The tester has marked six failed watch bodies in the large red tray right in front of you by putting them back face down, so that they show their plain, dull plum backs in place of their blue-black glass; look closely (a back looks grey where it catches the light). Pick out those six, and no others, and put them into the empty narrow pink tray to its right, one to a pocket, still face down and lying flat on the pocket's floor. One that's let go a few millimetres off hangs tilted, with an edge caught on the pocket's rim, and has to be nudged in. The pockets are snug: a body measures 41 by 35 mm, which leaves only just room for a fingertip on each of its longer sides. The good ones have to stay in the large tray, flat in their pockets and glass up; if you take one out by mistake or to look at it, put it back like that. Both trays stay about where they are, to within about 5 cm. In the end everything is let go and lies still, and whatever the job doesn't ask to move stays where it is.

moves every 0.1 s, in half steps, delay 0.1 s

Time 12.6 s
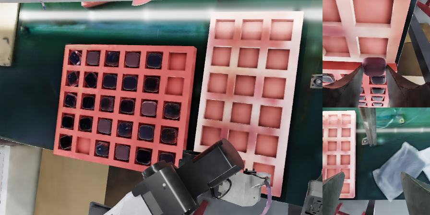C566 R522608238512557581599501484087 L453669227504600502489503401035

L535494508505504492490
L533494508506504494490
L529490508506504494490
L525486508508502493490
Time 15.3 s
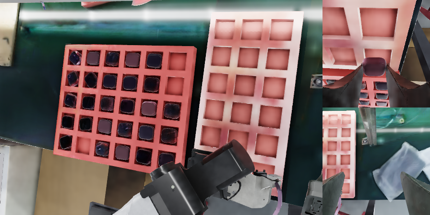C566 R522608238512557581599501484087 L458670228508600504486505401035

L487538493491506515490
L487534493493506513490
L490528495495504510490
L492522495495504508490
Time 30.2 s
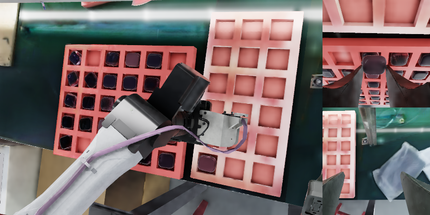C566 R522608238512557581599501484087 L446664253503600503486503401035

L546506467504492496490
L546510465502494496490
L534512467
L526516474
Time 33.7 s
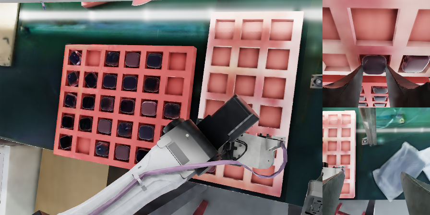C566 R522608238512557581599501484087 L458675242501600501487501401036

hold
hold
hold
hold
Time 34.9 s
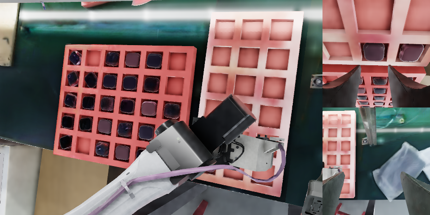C566 R522608238512557581599501484087 L458667242502600501488502401042

L428440527512500493500
L416460524510502495500
L403480511506504502500
L402488507506506502500
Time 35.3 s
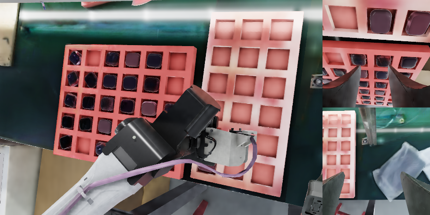C566 R522608238512557581599501484087 L447660245505600505490505401042

L404490509506508502500
L405490511506508502500
L407492513508508501500
L409494513508508501500
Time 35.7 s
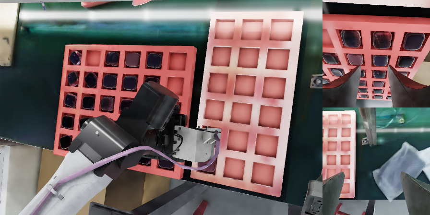C566 R522608238512557581599501484087 L432660246503600503491504401042

L409498513508508501500
L409500513510508501500
L409502511508510501500
L409502511508510503500
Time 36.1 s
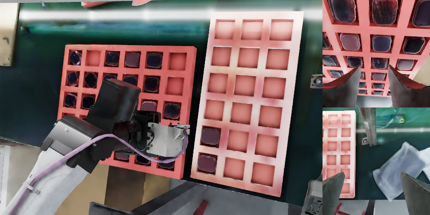C566 R522608238512557581599501484087 L417662247502600504491504400042

L411504510508510503500
L410506508508510503500
L416506508508510503500
L426504507508510503500
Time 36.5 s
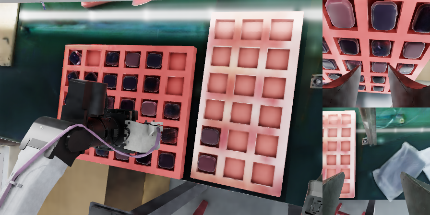C566 R522608238512557581599501484087 L402665249501600505491505401042

L438502506506510504500
L454500503506510504500
L464502503506508504500
L468506500504506504500
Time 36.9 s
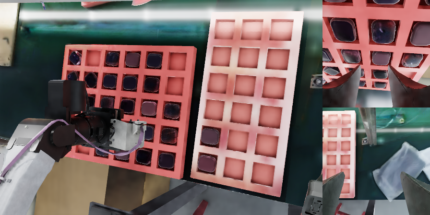C566 R522608238512557581599501484087 L393666250501600506489507401042

L470506498504504504500
L474508498504504504500
L476508496
L478508496
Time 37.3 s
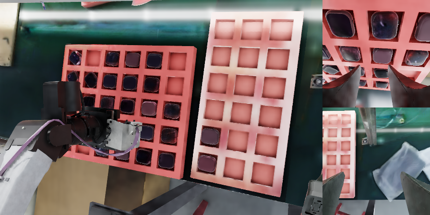C566 R522608238512557581599501484087 L390668251500600508488508401042

L478510496502500502500
L478512496500498502500
L483510493
L489508493
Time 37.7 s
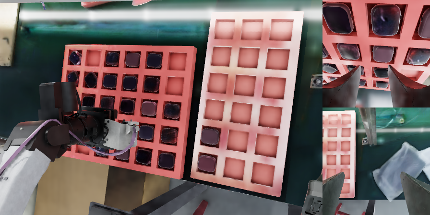C566 R522608238512557581599501484087 L388669251500600509488509401042

L492506495
L492504495
L492504495
L494504494
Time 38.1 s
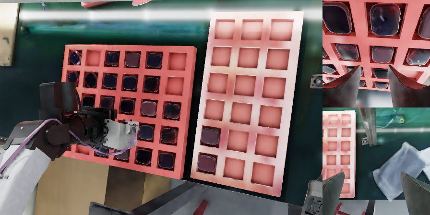C566 R522608238512557581599501484087 L387669251500600508488508401042

L496500496
L496498498
L496496500
L496496500
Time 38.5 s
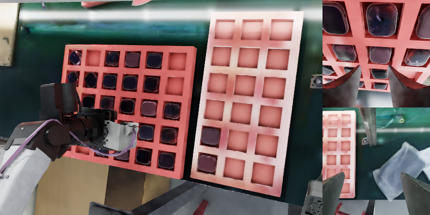C566 R522608238512557581599501484087 L387670250500600508488508401042

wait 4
L500502500500500500494
L502508498498500500494
L502514496494500498500
L502518494492500499500
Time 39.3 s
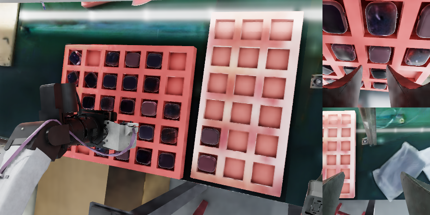C566 R522608238512557581599501484087 L386670250500600508488508401037

L502520494492500499500
L502516496494500498500
L502514496
L502512498
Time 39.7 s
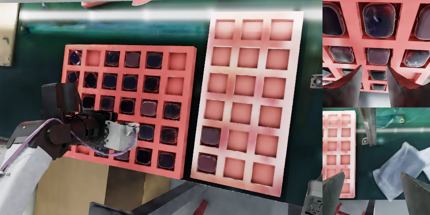C566 R522608238512557581599501484087 L386671250500600506488506401037

L502512498
L502510498
L502508498
L502504500
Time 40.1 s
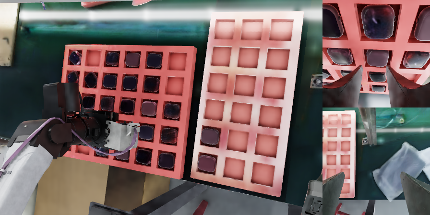C566 R522608238512557581599501484087 L386672250500600505488505401037

L502504500
hold
hold
hold
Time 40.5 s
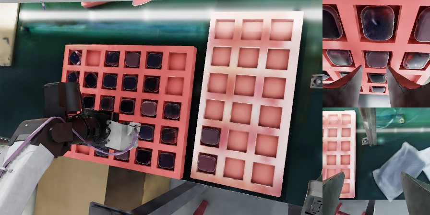C566 R522608238512557581599501484087 L386673250500600505488505401037

hold
L502506498496504500500
L502512498494508500500
L502512498494508500500
L502510498494506498500
L502510496494504498500
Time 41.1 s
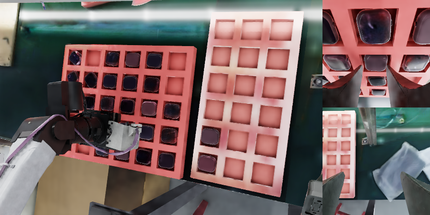C566 R522608238512557581599501484087 L387674249500600502486502401037

L502512496494502498500
L502508498
L502506498
L502506498
L502506498
L502506498
L502506498
L502506498
L502506498
L502510494494494498500
L501516490492488499500
L501514490492490499500
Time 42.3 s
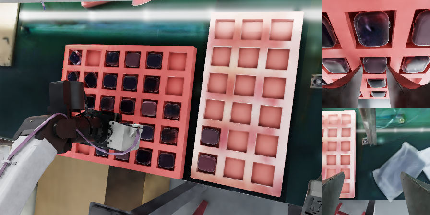C566 R522608238512557581599501484087 L387675249500600500485500401037

L501514490492490499500
L501514490492492501500
L501514490494494500500
L501514490492494501500
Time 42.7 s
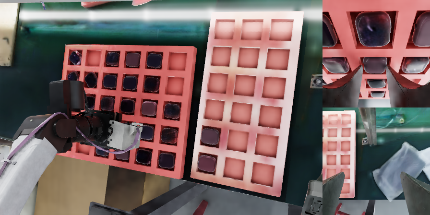C566 R522608238512557581599501484087 L387675249500600500487500401037

L501514490492494501500
L499514490492494501500
L499514490492494501500
L500486502506494500500
L499456512518494501500
L499464510516494501500
L500476506510496501500
L500496498500496500500
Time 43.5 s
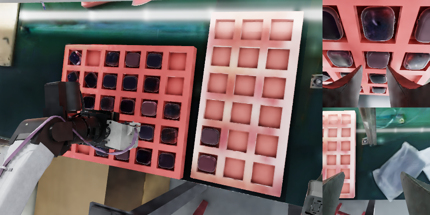C566 R522608238512557581599501484087 L387673250500600505488505401036

L500502496
L500502496
L500502496
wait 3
L500506496496496500500
L500512494494498500500
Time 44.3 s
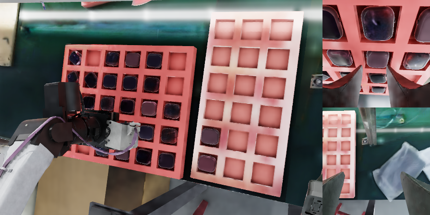C566 R522608238512557581599501484087 L387673250500600504488504401036

L500510496
L500510496494500500500
L500512494494500500500
L500514494494500500500
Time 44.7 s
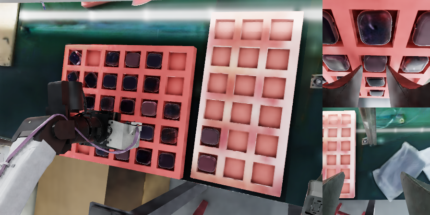C566 R522608238512557581599501484087 L387675249500600501489501401036

L500506496
L500504498
hold
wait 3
L500502498498500500488
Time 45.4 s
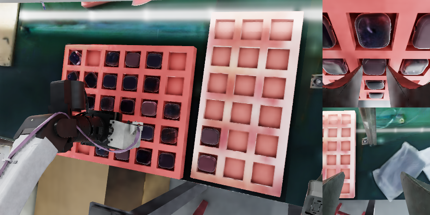C566 R522608238512557581599501484087 L387676248500600500489500401036

L500502498498500500488
L500500498498500500490
L500500500500500500490
L500500500500500500490
L499476508510500501490
L499452516520500503490
L499436520520500503490
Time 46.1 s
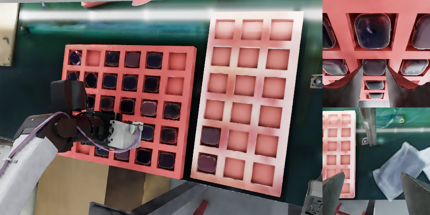C566 R522608238512557581599501484087 L387676249500600500489500401035

L499426518518500501490
L528434520512500501490
L554436532514502499490
L554446530514500499490
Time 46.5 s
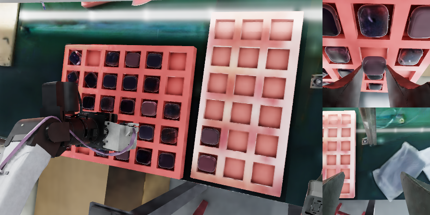C566 R522608238512557581599501484087 L388670248500600502489502401035

L562456526512498499490
L572464525512498499490
L586468526510498497490
L588474524508496497490
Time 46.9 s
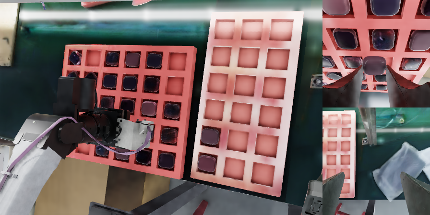C566 R522608238512557581599501484087 L399666251501600504487504401035

L588480522506494498490
L588482520506494498490
L590480520506494498490
L590480520506494498490
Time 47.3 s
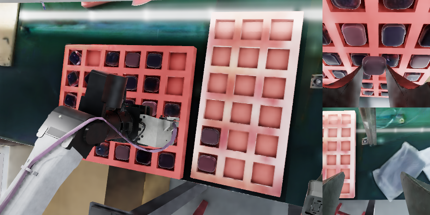C566 R522608238512557581599501484087 L413666253501600504487504401035

L590480520506494498490
L590482520506494498490
L592482519506496498490
L591482517506496498490
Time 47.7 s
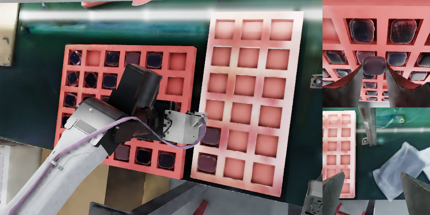C566 R522608238512557581599501484087 L427666254502600503487504401035

L593482517506496496490
L593482517506496496490
L593482517506496496490
L589484516506498496490
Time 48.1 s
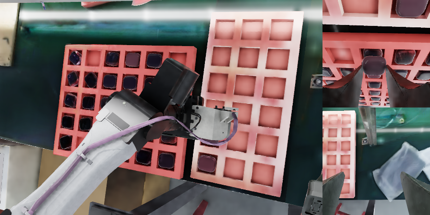C566 R522608238512557581599501484087 L441667256502600503488503401035

L581486514506498496490
L571488513504498496490
L555486510504498496490
L547490509504500496490
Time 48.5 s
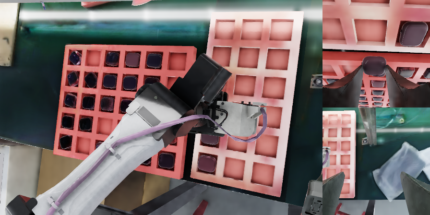C566 R522608238512557581599501484087 L453668258502600503489503401035

L541490507504500494490
L541492507504502494490
L539492507504502494490
L539490507504502494490
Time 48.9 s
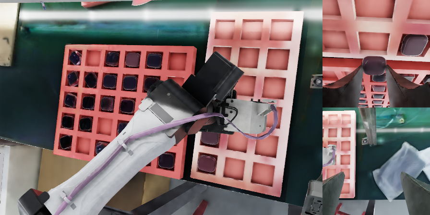C566 R522608238512557581599501484087 L456669258502600503490503401035

L536492505506504494490
L536494505506506494490
L534494506504508494490
L531492508504506494490
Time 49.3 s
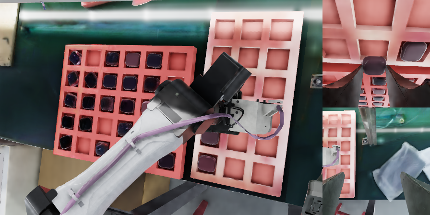C566 R522608238512557581599501484087 L458671258501600502489502401035

L529488510506506494490
L527482508507506491490
L527482508507506491490
L527482508506506494490
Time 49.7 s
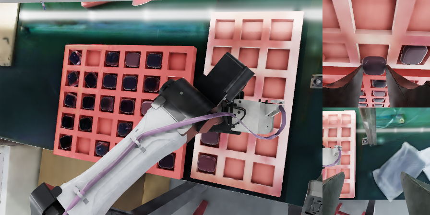C566 R522608238512557581599501484087 L459672258501600502489502401035

L525482506506506494490
L521484507506504494490
L510490501
L506492504
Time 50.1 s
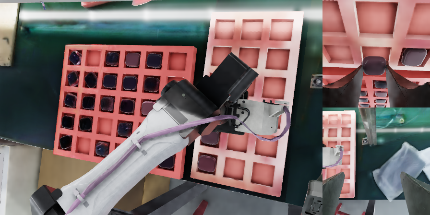C566 R522608238512557581599501484087 L461671258503600503487504401035

L506492504
L504492504
L504492502
L502494500
L502494502
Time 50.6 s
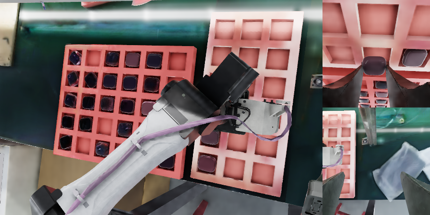C566 R522608238512557581599501484087 L462670259504600504487504401035

L500494502
L500494502
L500496500
hold
L500496500
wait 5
L498508498498500502490
L498516498496500502490
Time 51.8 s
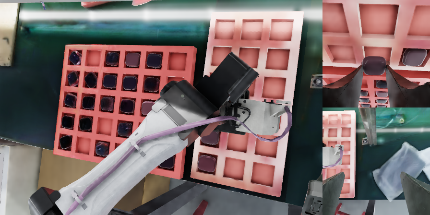C566 R522608238512557581599501484087 L462670259504600504487505401035

L498518496
L498524496494498504490
L494530494492498507490
L493536492490498507490
L491538491491498509490
L491538493491498509490
L491538493491498509490
L491538493491498509490
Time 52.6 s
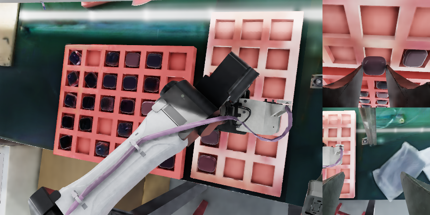C566 R522608238512557581599501484087 L462670259505600504487505401035

L491536493491498509490
L491534493491498509490
L494528494492498507490
L496514496
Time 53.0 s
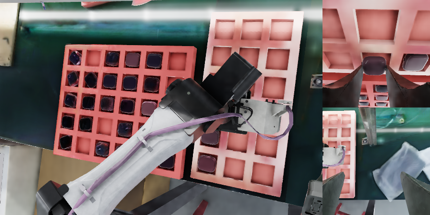C566 R522608238512557581599501484087 L462673258503600502487502401035

hold
hold
hold
L500500500500500500514
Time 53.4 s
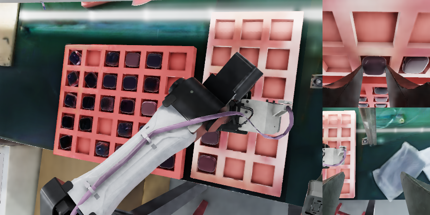C566 R522608238512557581599501484087 L462674258502600501487501401035

L500500500500500500507
hold
hold
hold
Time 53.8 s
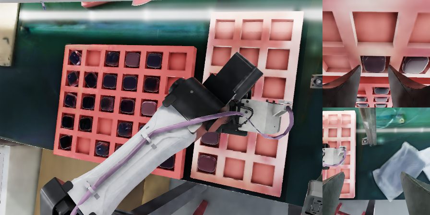C566 R522608238512557581599501484087 L462674258502600501487501401042

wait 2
L502474504506500494500
L507450508511500489500
L509434509515500487500
L509418509517500485500
L486408501515500487500
L465406490514500493500
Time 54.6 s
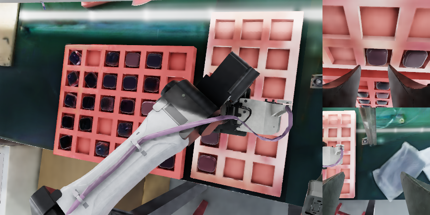C566 R522608238512557581599501484087 L462669259506600505487505401042

L440426478510500497500
L418454472508500499500
L400480469
L420490478
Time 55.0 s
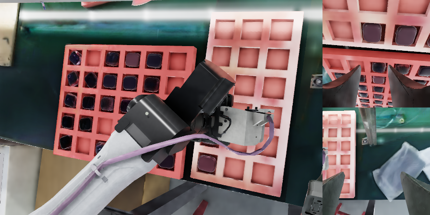C566 R522608238512557581599501484087 L455659255508599508489509401042

L426492479506504504500
L422496476506504504500
L406500471506504504500
L424496481508504501500
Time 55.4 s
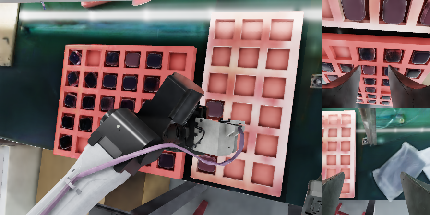C566 R522608238512557581599501484087 L443659250507599507489508401042

L426500479506504504500
L422508478506504504500
L408514471506504506500
L426508477506504504500
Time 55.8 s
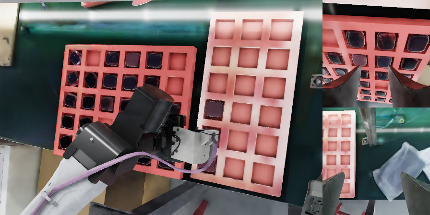C566 R522608238512557581599501484087 L432660246507599508490509401042

L428510477506506504500
L422516476506506504500
L411520468504506506500
L432514475504506506500
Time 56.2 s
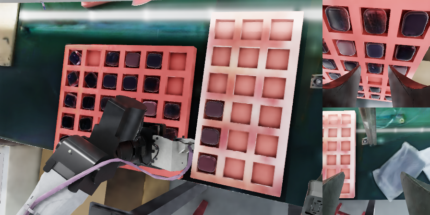C566 R522608238512557581599501484087 L421662242506599509490510401042

L438514476506508504500
L438516478506508504500
L436516477504506506500
L455512481504508504500
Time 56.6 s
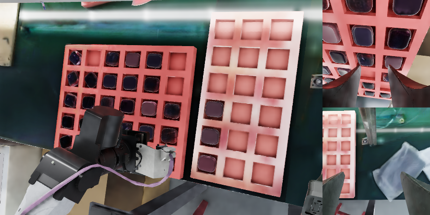C566 R522608238512557581599501484087 L411664238505599511490511401042

L463514483502506504500
L467516484504506504500
L469516486502504504500
L471516486502504504500
